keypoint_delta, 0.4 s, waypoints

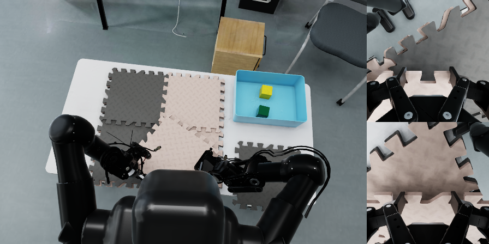R 100 1152 215, -28 94 20, -58 0 -81, 75. L -177 1155 217, 5 100 7, -82 0 58, 73. Camera 1219, 2 93 36, 100 -2 0

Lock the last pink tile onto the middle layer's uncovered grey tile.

R499482499505500509494500492 L500500500510500492490500507
